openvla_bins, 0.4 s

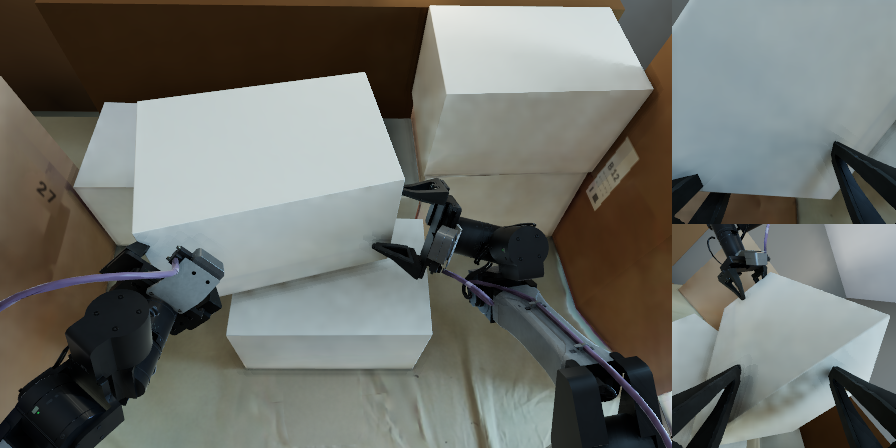R 80 -7 679, -97 -22 -10, 24 -90 -37, 90. L -218 46 628, 7 -66 75, 68 59 45, 90. Camera 941, 2 -52 -85

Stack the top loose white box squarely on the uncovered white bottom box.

108 114 139 123 131 140 255 104 102 137 129 131 140 255
